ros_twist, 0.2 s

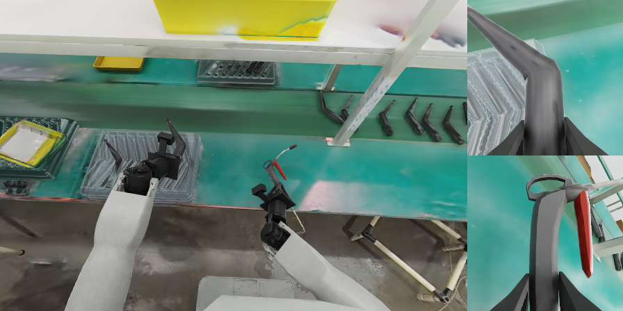R 474 -85 97, 90 -15 -40, 21 -65 73, 25. L 523 281 200, 71 -19 -68, -25 -97 1, 33. Base. Head 4 60. Camera 157 65 894, 48 2 -87, 5 -100 0

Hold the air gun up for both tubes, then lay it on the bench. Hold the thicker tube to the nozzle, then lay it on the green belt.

right_twist: {linear: {x: 0.038, y: 0.014, z: 0.040}, angular: {x: -0.85, y: -0.38, z: 0.61}}
right_gripper: {position: 0.000}
left_twist: {linear: {x: -0.004, y: -0.273, z: 0.031}, angular: {x: -0.07, y: -0.08, z: -0.26}}
left_gripper: {position: 0.000}
cmd_vel: {linear: {x: 0.000, y: 0.000}, angular: {z: 0.00}}
head: {pan: 0.00, tilt: 0.00}
